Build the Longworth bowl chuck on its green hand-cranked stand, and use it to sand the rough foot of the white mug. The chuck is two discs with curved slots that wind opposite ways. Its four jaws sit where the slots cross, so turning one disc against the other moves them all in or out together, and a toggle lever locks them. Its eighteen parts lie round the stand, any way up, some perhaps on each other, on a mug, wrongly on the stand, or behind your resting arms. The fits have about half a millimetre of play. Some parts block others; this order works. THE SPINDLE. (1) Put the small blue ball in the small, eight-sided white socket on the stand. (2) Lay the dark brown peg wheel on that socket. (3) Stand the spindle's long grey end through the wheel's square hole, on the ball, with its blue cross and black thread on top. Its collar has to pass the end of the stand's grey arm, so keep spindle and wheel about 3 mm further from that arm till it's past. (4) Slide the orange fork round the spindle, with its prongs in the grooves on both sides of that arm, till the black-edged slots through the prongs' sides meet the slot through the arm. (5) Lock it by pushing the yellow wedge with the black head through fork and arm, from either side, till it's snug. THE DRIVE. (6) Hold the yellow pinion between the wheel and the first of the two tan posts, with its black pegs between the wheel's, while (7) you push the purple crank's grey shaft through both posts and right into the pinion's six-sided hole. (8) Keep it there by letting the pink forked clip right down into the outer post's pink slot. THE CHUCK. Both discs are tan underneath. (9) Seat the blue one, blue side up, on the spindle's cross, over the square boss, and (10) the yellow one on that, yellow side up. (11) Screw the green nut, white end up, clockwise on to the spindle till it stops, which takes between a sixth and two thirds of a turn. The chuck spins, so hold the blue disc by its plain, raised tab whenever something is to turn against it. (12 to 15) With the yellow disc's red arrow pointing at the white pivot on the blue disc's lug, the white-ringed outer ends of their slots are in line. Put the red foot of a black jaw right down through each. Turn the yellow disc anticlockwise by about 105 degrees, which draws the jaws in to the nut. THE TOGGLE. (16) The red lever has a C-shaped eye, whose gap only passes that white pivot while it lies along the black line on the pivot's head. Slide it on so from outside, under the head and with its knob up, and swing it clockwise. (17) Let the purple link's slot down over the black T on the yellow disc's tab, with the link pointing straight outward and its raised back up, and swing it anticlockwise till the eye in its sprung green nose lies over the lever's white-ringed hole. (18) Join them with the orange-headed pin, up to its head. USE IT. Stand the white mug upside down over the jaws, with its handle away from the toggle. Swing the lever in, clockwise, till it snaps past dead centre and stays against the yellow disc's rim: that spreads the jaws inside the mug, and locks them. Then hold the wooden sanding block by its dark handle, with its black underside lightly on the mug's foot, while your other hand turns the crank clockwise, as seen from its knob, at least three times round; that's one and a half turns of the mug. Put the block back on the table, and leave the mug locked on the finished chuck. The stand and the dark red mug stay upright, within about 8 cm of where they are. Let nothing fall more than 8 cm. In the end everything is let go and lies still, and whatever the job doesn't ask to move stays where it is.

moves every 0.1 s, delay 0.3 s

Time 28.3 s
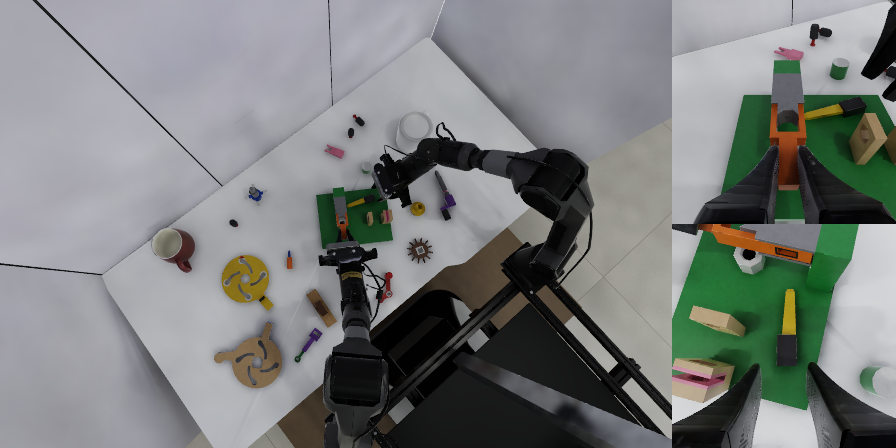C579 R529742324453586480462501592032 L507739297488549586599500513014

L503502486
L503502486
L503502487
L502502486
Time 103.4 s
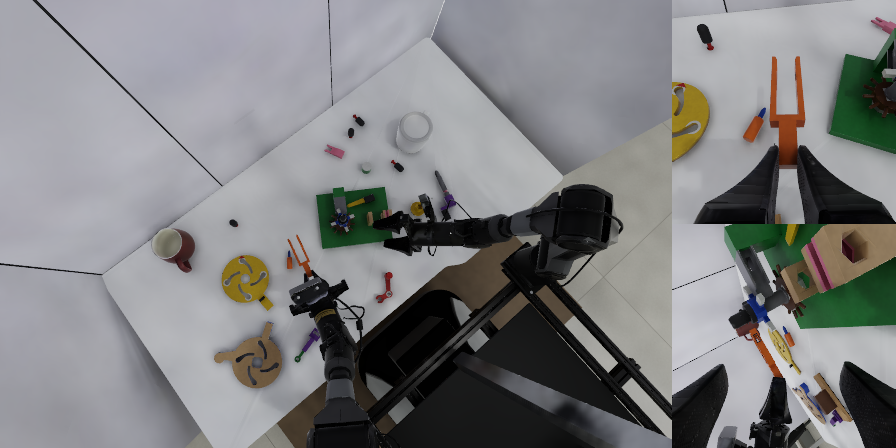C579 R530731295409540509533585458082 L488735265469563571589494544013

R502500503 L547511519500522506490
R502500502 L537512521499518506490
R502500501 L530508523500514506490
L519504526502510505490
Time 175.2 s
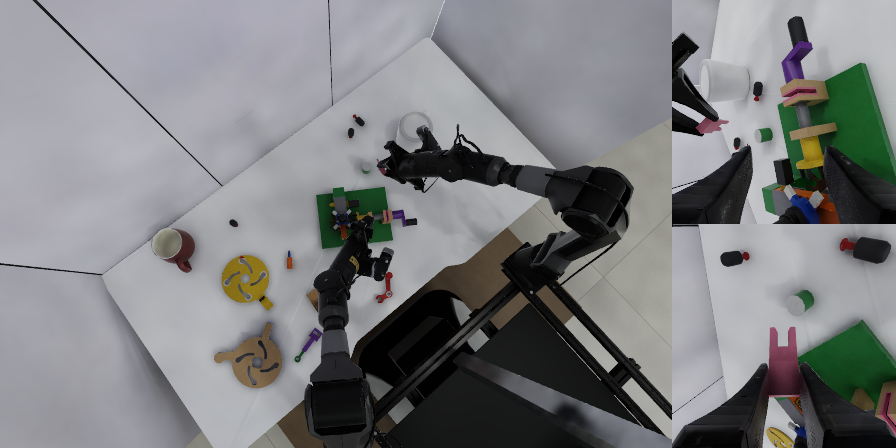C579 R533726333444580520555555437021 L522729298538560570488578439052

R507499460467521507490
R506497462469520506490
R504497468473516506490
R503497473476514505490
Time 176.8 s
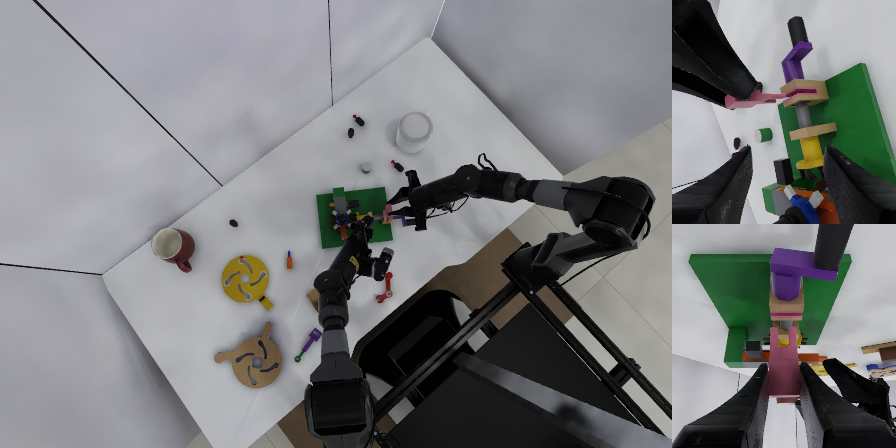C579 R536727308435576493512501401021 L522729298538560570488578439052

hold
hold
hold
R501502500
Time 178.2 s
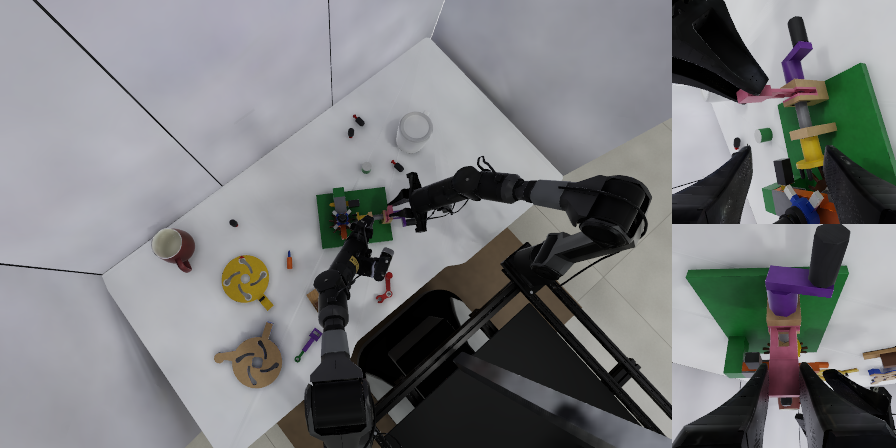C579 R537730308436576493511500401021 L522729298538560570488578439052

R500505501
R501507501
R501508501
R501509501
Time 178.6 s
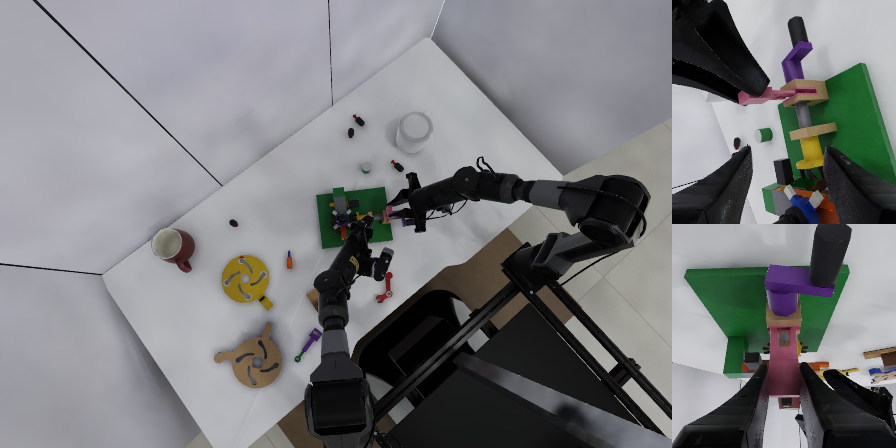C579 R537731308436576493511500401021 L522729298538560570488578439052

R501509501
R500509501
R500510501
R500510501
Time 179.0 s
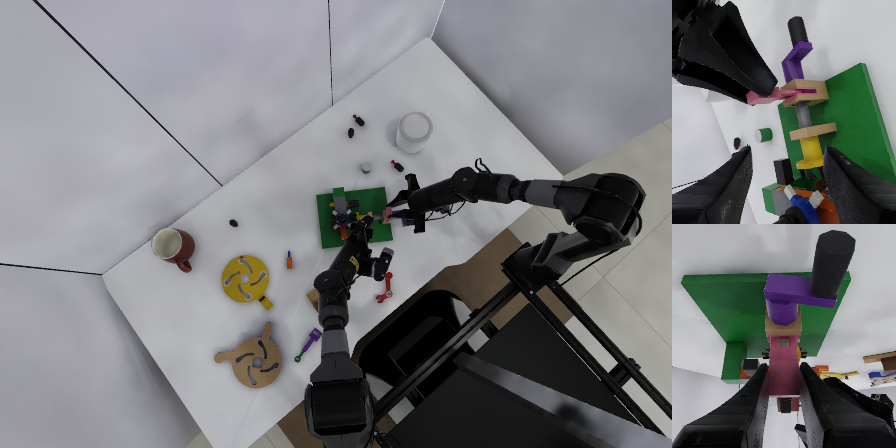C579 R537733308436576493511500401021 L522729298538560570488578439052

R501509501
R501508501
R501507501
R501505501
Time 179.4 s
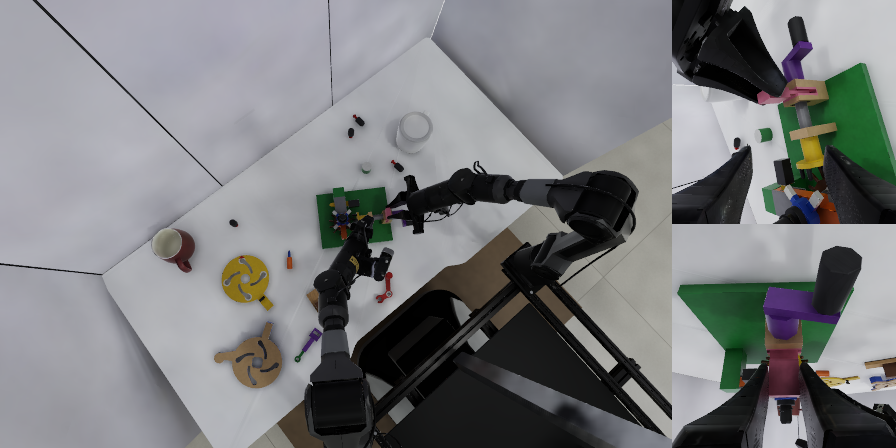C579 R537736308436577493511500401021 L522729298538560570488578439052

R501502501
R500500500
hold
hold
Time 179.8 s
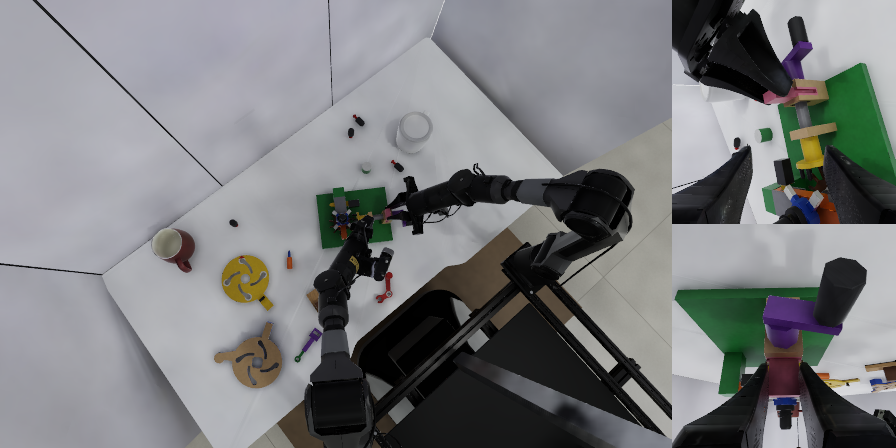C579 R537737308436576493512501401021 L522729298538560570488578439052

hold
R500500501500500500516
R500500501500500500516
R500500501500500500511
hold
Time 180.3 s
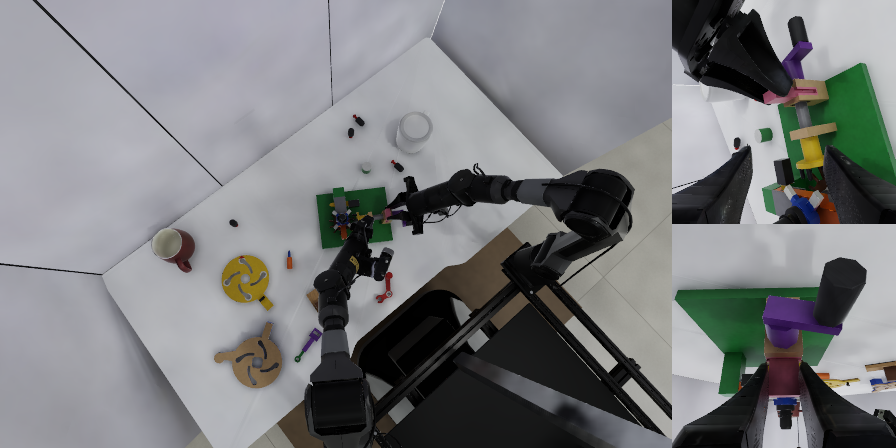C579 R537737308436576493511500401025 L522729298538560570488578439052

hold
hold
hold
hold
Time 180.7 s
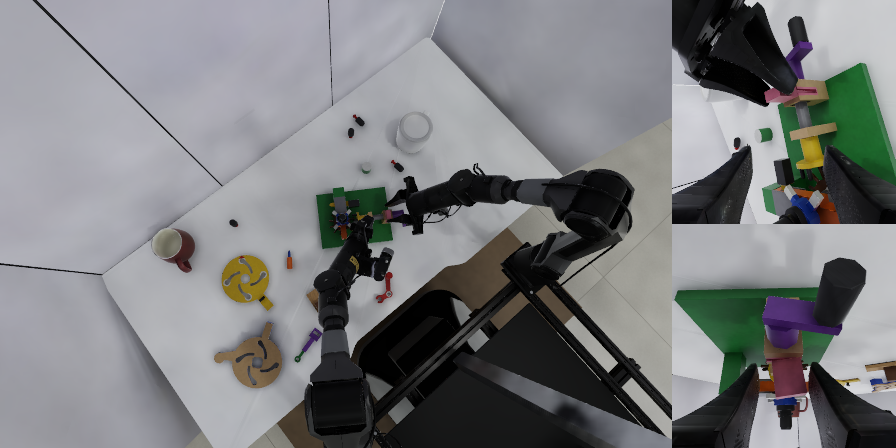C579 R537737308436576493511500401036 L522729298538560570488578439052

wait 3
R501497500 L495495504502498501500
R503495501 L489490507503496502500
R509489501 L476478513505490504480
R513482502 L464466518507485506480
R517478501 L453458519508480507490
R519478499 L447456518507477507500
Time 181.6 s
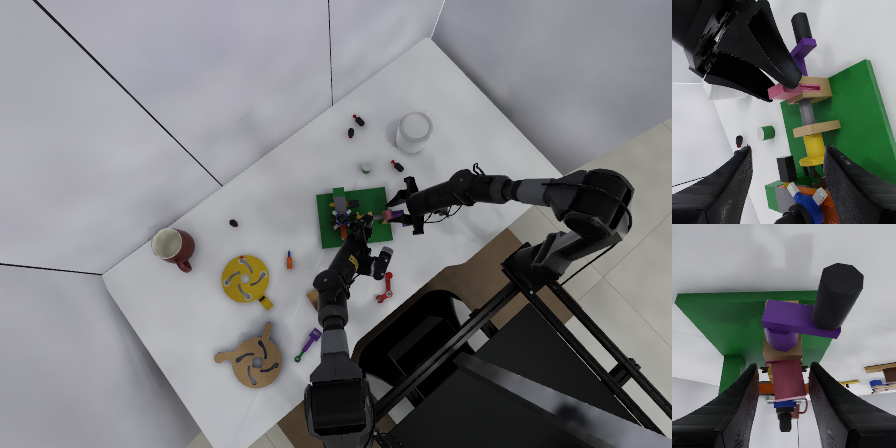C579 R538737309437577493511500401036 L520728300535560572488579440043

R515483498 L438463511504473506500
R511487498 L431469506501469505500
R507492498 L425480495497466502500
R504495497 L423488487494464501500
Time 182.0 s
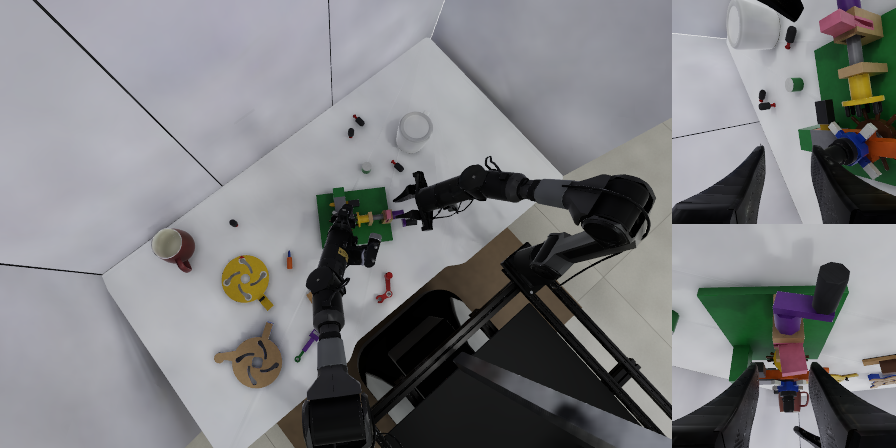C579 R543731310436577494511501401036 L505716306513556582495583445033

R503497497 L425498476491462499500
R502497497 L428504469489462497500
R502496497 L434509460487462495500
R501496497 L440512454485463494500
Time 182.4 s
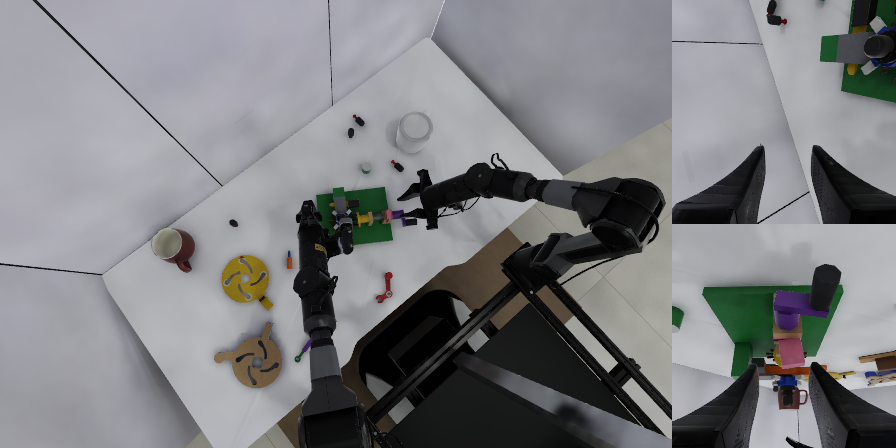C579 R544730310436577493511501401036 L481712304481560578515580442033

R501497498 L450517447483464493500
L458519443482465492500
L469524438480467490500
L477527436479467488500
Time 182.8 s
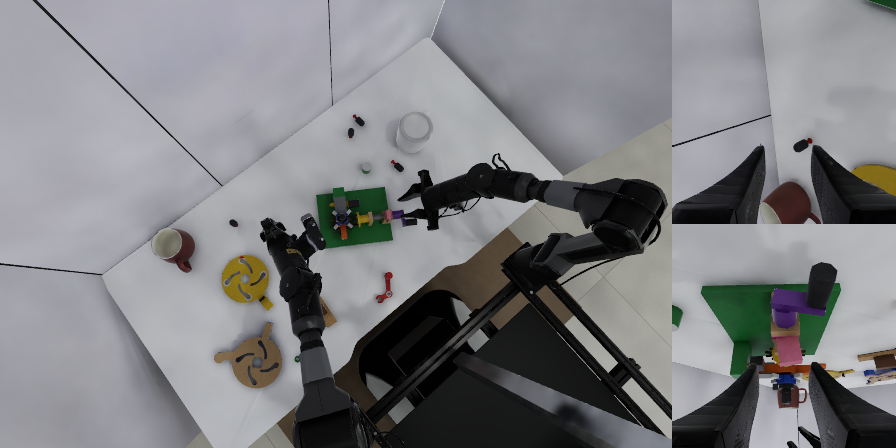C579 R544729309436576493511500401036 L461716291456572554544569442033

L488531434477469486500
L496532433476470485500
L506536433474473484500
L513539434473475483500
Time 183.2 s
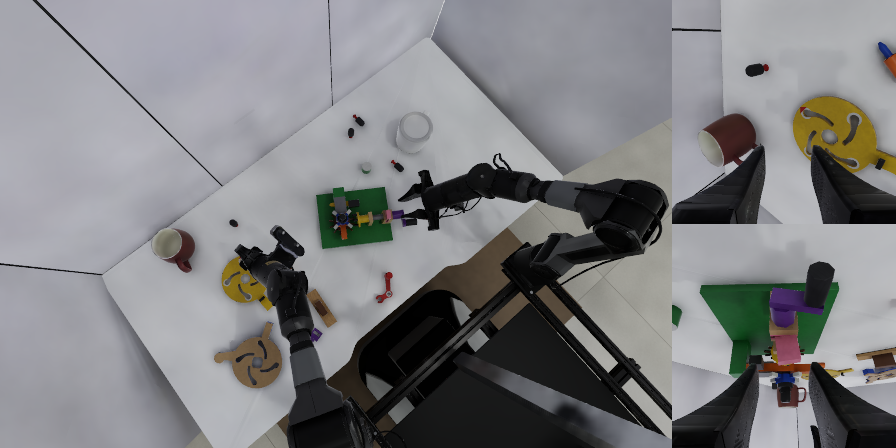C579 R544729309436576493511500401036 L452723272452585520570551450033

L520540438473479483500
L524540441473481483500
L522532453478487486500
L519523462482491489500
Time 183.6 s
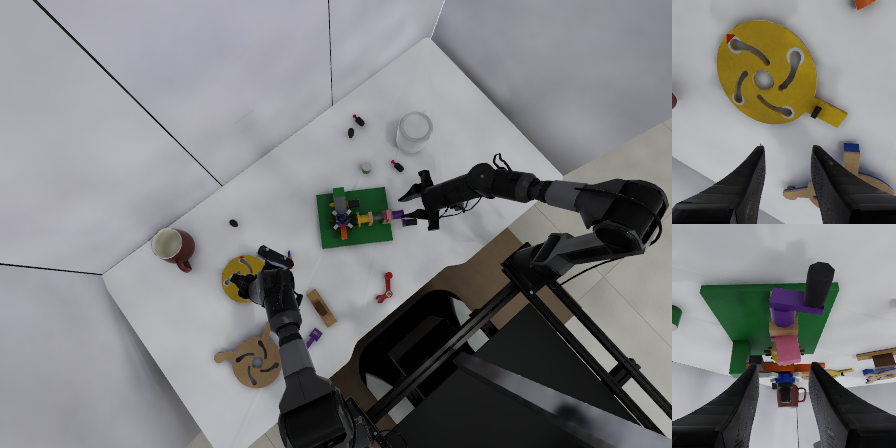C579 R544729309436576493511500401036 L454734253467593484589525462033

L512512476489495494500
L508505485493497496500
L506502489495498498500
L505502490496499498500
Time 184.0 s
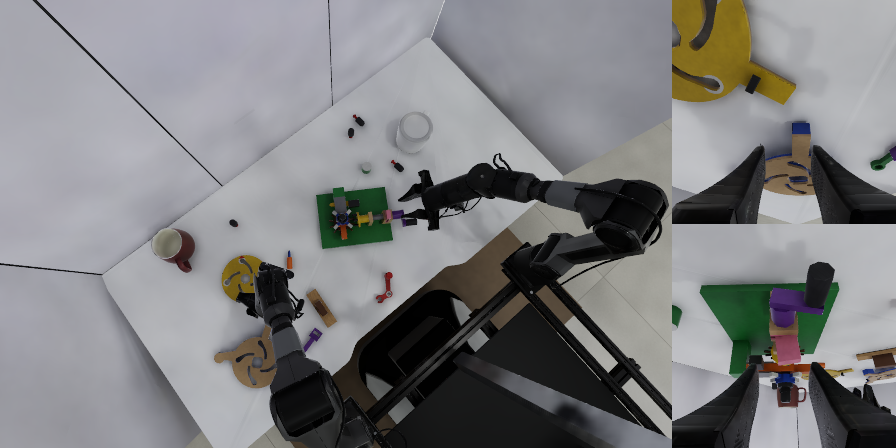C579 R544729309436576493511500401036 L459743242481591465595509470033

L504502491496499498500
L504502491496499498500
L504501492497500498500
L503501495
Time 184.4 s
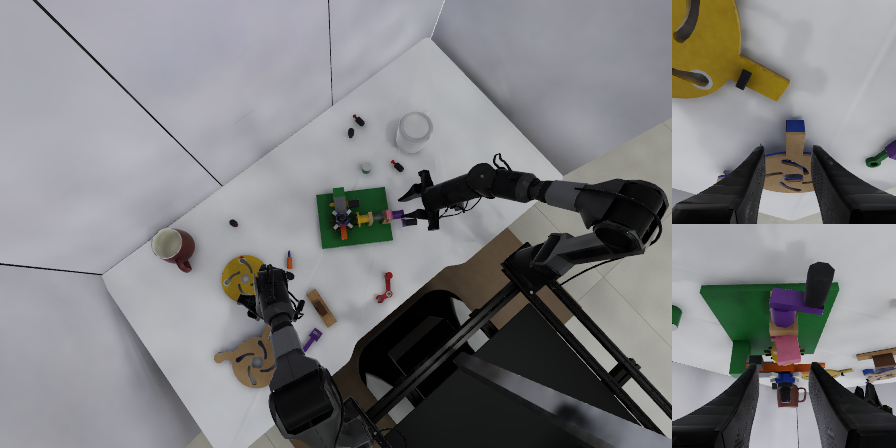C579 R544729309436576493511500401036 L459743241481591463595508471033

L502500498
hold
hold
hold
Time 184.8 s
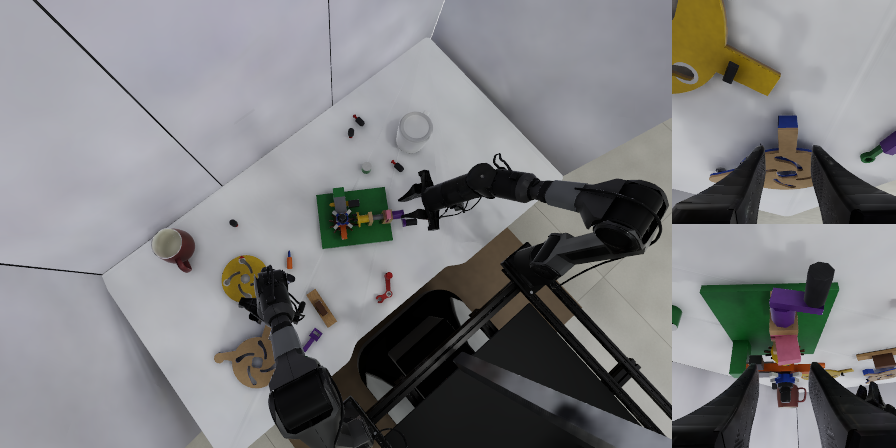C579 R544729309436576493511500401036 L460743239483590461596506472033

hold
L499503499
L498506497500500501500
L496513494
L495517494
L493518495501499502500
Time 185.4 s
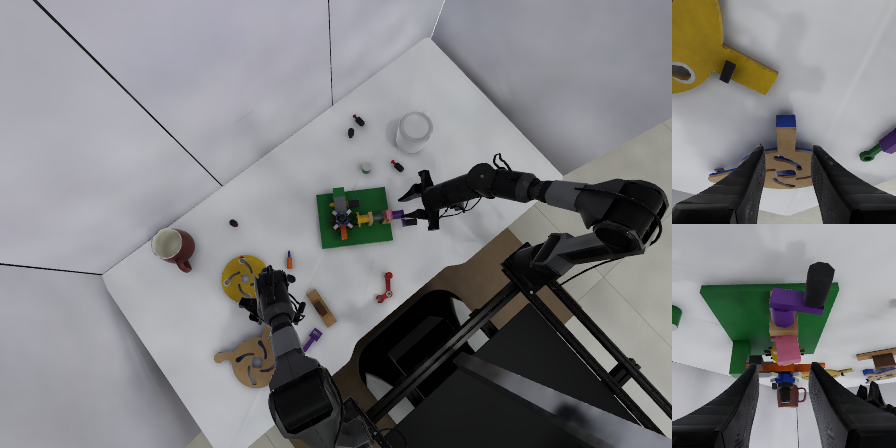C579 R544729309436576493511500401036 L460744238484590460596505471033

L494513498
L494511499
L495510499
L495511499
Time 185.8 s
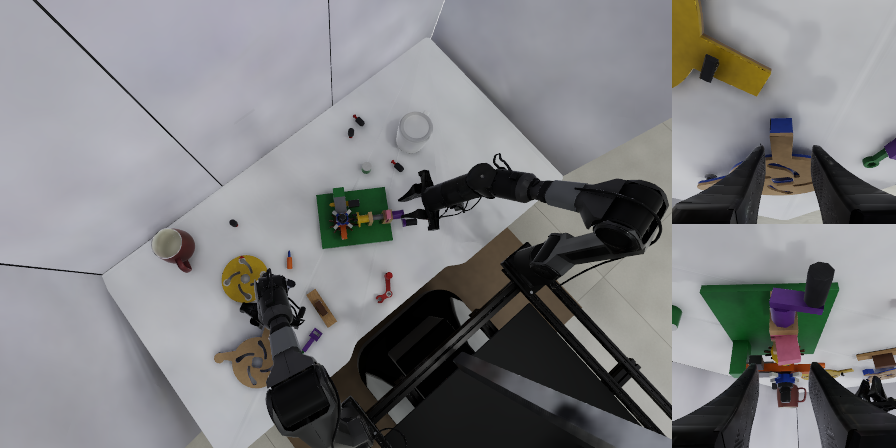C579 R544729309436576493511500401036 L460748236484590459596504472033

L495511499
L495510500
L496509500
L496508500
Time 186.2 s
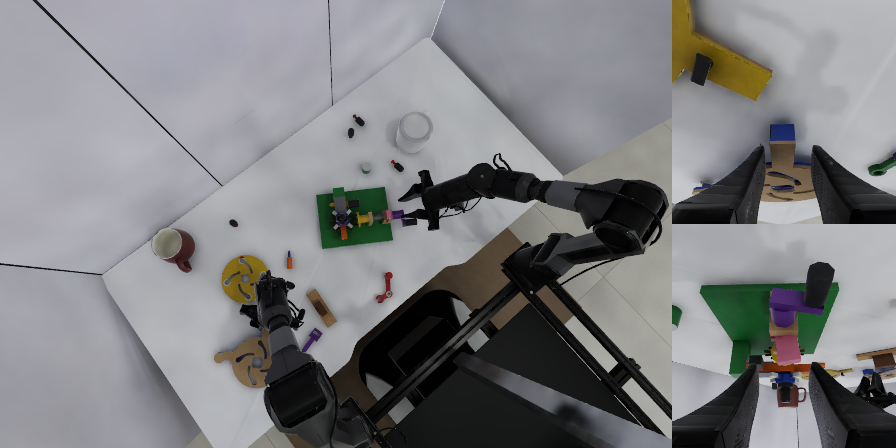C579 R544729309436576493511500401036 L459751235484590459596505473033

L496506500
L496504501
L497503502
L497503502
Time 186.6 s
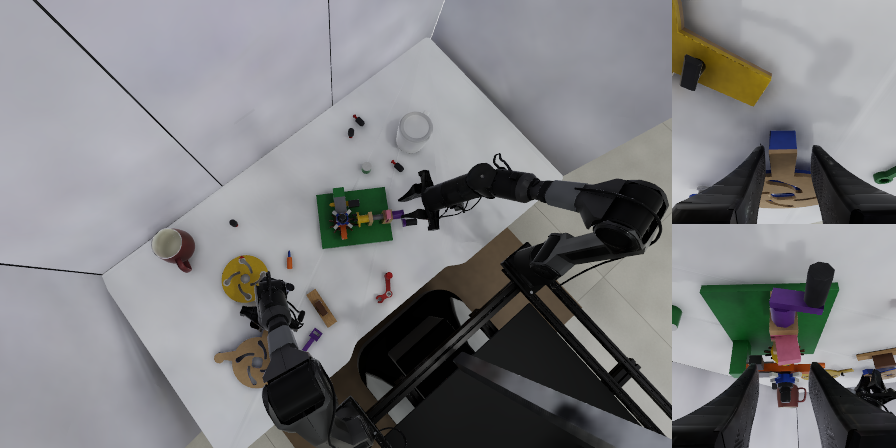C579 R544729309436576493511500401036 L459753234484590459596505473033

L497503502
L497503502
L498502502
hold
hold
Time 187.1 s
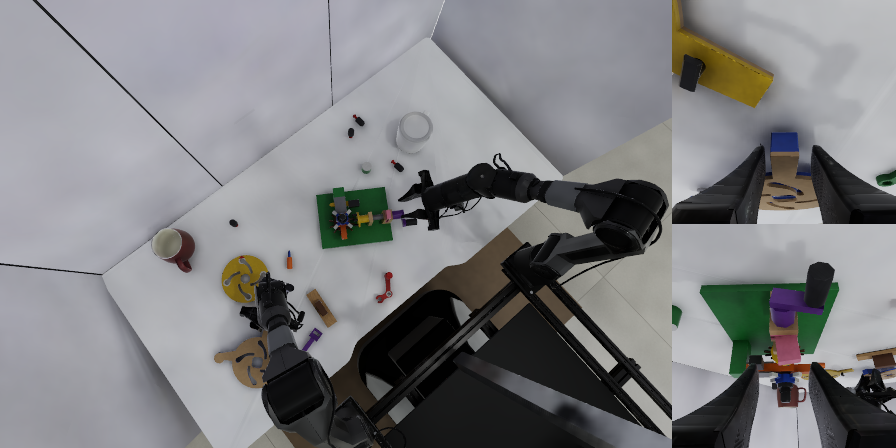C579 R544729309436576493511500401036 L458753234483590460596506472033

hold
hold
L500500500500501499476
L500500500500501499476
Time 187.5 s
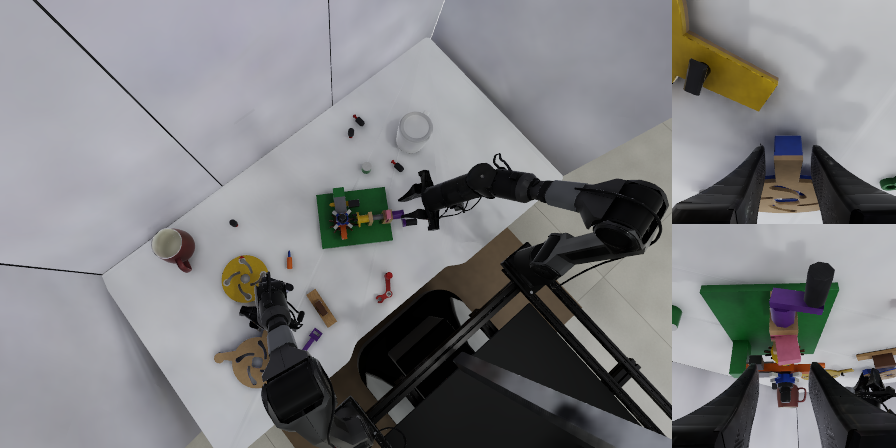C579 R544729309436576493511500401036 L458753234483590460596506472033

L500500500500501500488
L500500500500500500492
L500500500500500500492
L500500500500500500492
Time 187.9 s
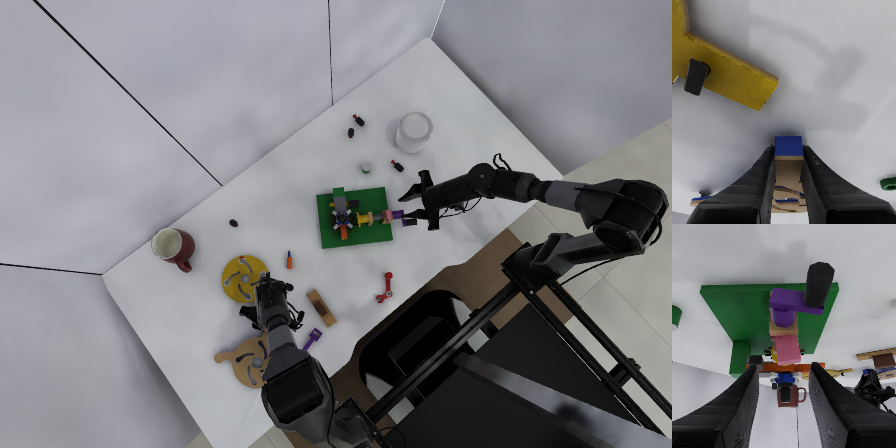C579 R544729309436576493511500401036 L458754234483590460596506472018

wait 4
R496495497498500502500 L500496500
R491490495496499504500 L500492501
R480475489490496510500 L500483502
R470460485485495515500 L499475503501501501490
R464446482481493519500 L494471510504502503490
R464439480479491521500 L490472516508503505490
R469438481480490521500 L485475528513507507490
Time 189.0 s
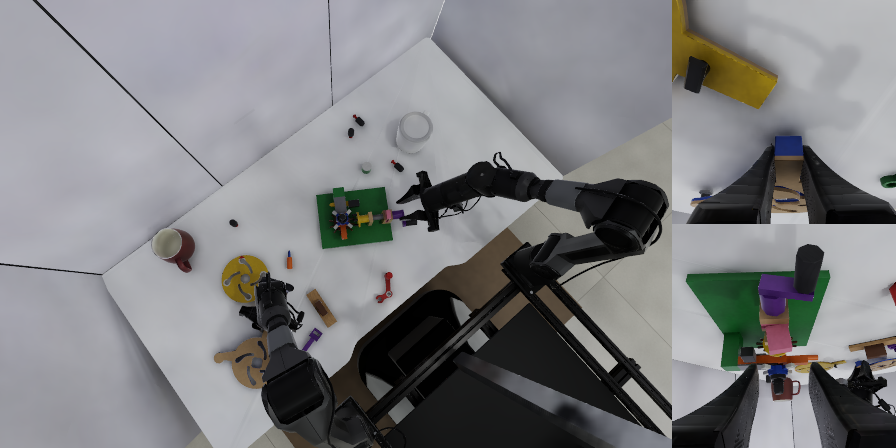C579 R540723306431570484516493401036 L458751234482590460596506471018

R474439483481490521500 L480475537517510510490
R482453488486492516500 L474471552523516514490
R488465493490495512500 L472466563527519517490
R492481497494498506500 L475461571529523517490
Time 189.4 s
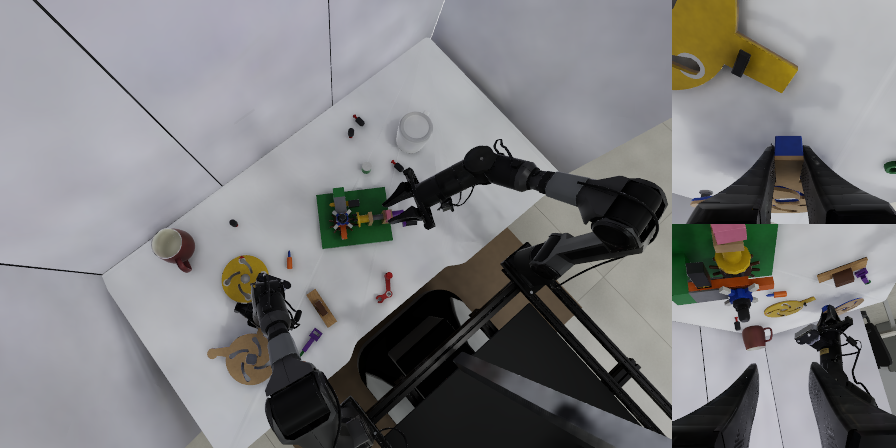C579 R530703300420548464529479407036 L454746240476592470594514468018

R494491500496499503500 L480458575530526517490
R495496502497500501500 L490454576530528516490
R496498502 L497451576530530515490
R496499502 L509448574529531514490
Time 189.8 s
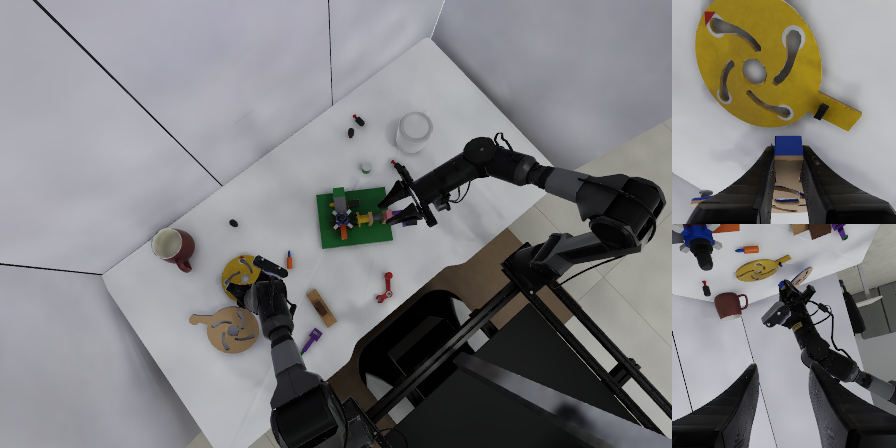C579 R528695297418538457536475410036 L447738258458591503581539456018

R496499502 L517447571528532513490
R497499502 L529446565527534511490
R498498501 L538445560527535510490
L548445553525536509490
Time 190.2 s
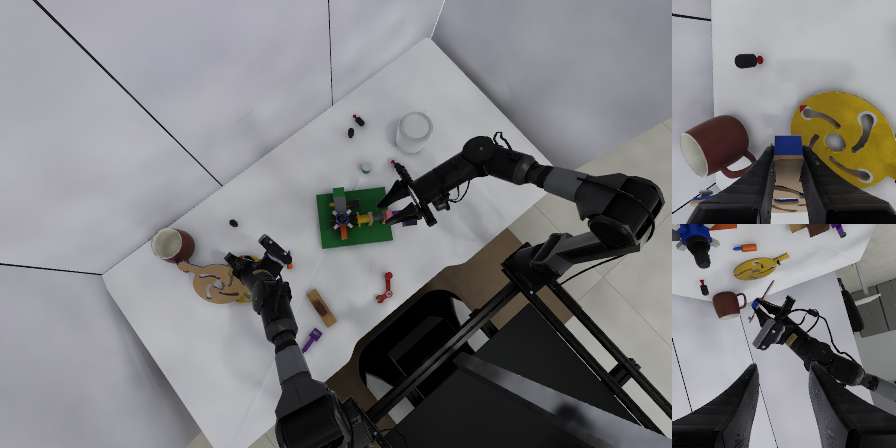C579 R527695298418537456536474411036 L448725283455576548554565448018

L556445547525536508490
L565447537523537506490
L571448530522538504490
L576452519520539502490
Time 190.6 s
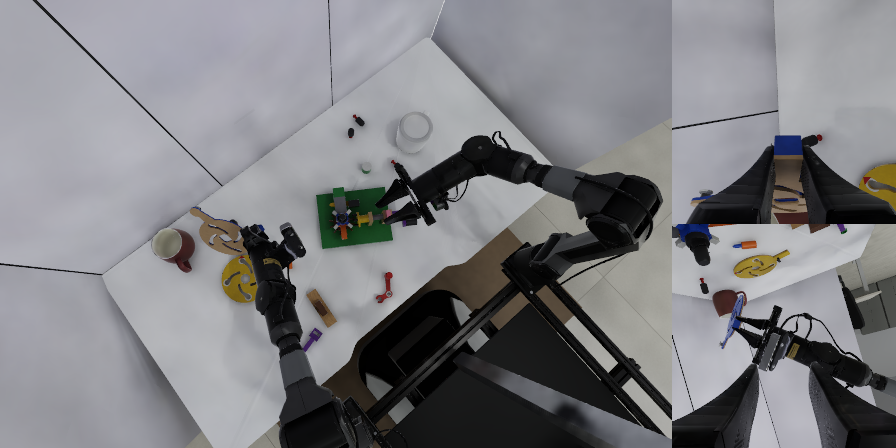C579 R527695298418536456536473411036 L459714297471559575531580449018

L580456510519540501490
L582464498516540498490
L584471489514541497490
L579481479510539495490
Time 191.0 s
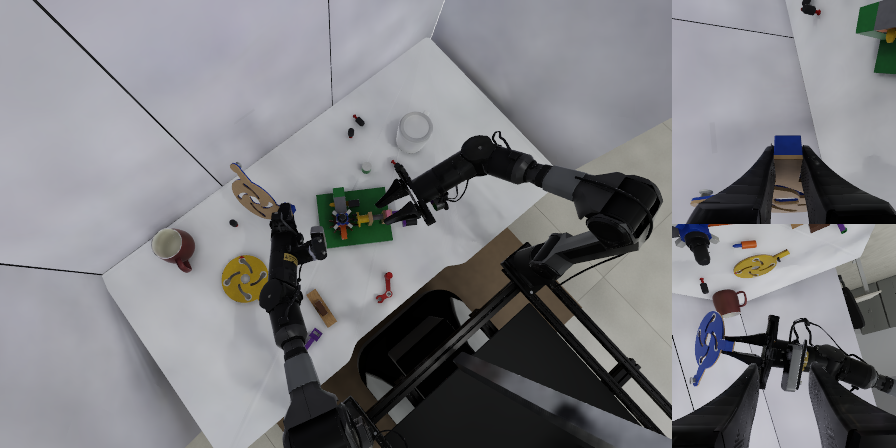C579 R527695298418536456536473411036 L481703305505542591509590458018

L575489472507537493490
L558494474504529493490
L542496479502522494490
L524496488501512496490
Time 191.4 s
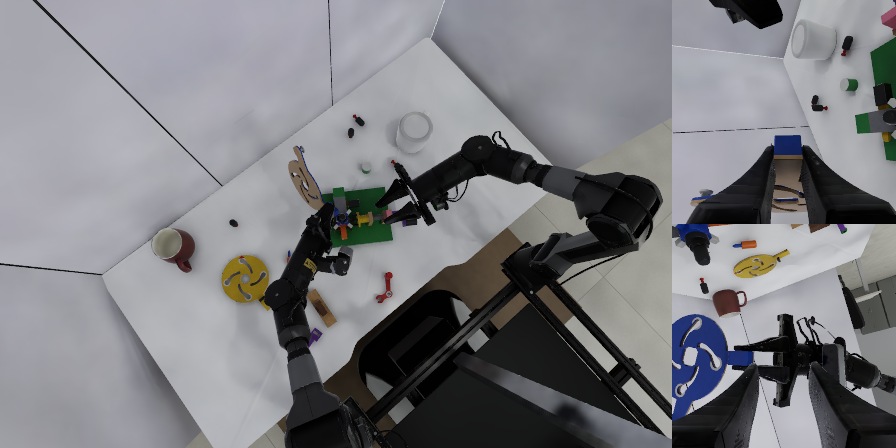C579 R527695298418536456536473411036 L505699300545531584497594466018

L512494495501506497490
L507493499501503498490
L505493500
L504493501
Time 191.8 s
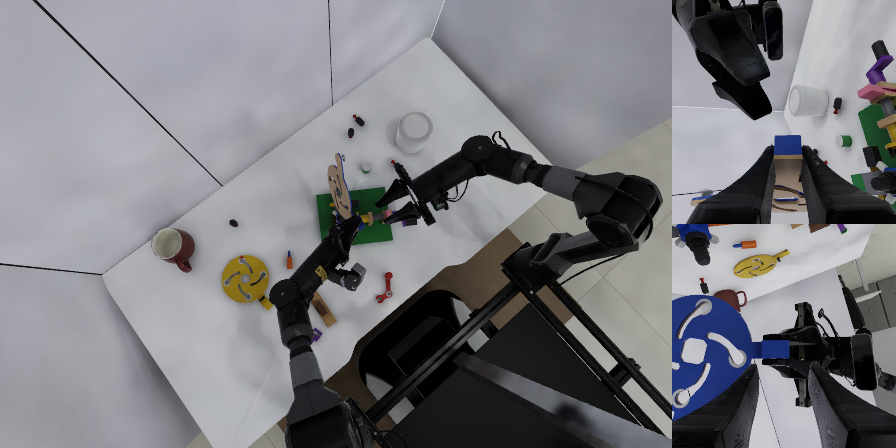C579 R527695298418536456536473411036 L515699295560529574495594468018

L504492501502501498490
L503493501
L502494502
L500494502
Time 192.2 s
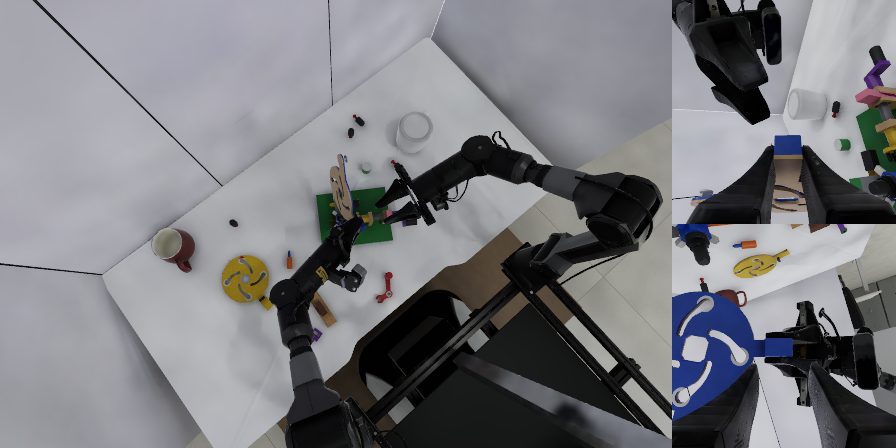C579 R527695298418536456536473411036 L515699294561528574496594467018

L499496502
L499497501
hold
hold
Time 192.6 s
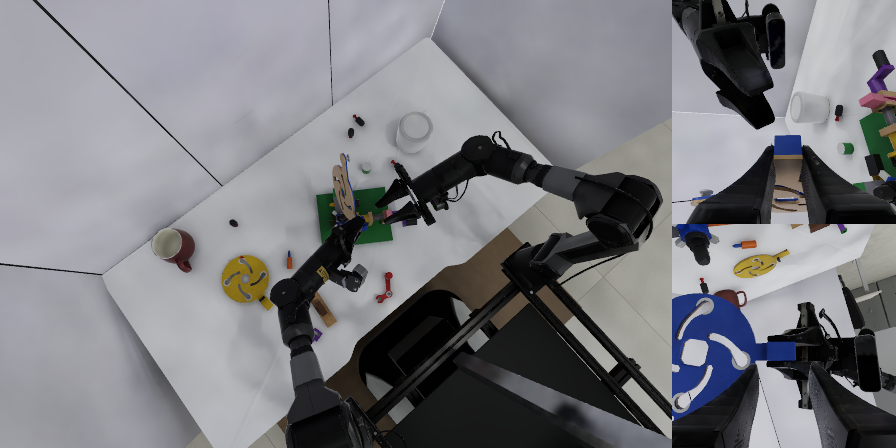C579 R527695298418536456536473411036 L516698295562527573496595468018

hold
R496502499
R493503498
R487506495500500501500
R484507493
R483507493
